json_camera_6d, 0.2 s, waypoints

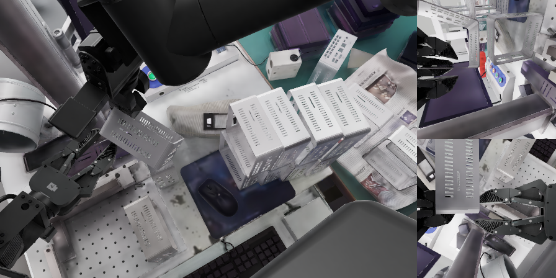R -171 -52 622, -19 32 93, -85 -53 1, 3. L -206 3 614, 43 -66 62, -84 -54 2, 34. Camera 811, 0 -38 -93
{"right": {"position": [-0.171, -0.052, 0.622], "rotation": [-0.500, 0.781, -0.374, -0.845, -0.534, 0.014], "gripper": 0.003}, "left": {"position": [-0.206, 0.003, 0.614], "rotation": [-0.322, 0.530, 0.784, -0.843, -0.537, 0.017], "gripper": 0.034}}

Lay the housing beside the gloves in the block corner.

{"right": {"position": [-0.170, -0.053, 0.624], "rotation": [-0.503, 0.781, -0.370, -0.844, -0.536, 0.017], "gripper": 0.000}, "left": {"position": [-0.206, 0.003, 0.614], "rotation": [-0.322, 0.530, 0.784, -0.843, -0.537, 0.017], "gripper": 0.034}}
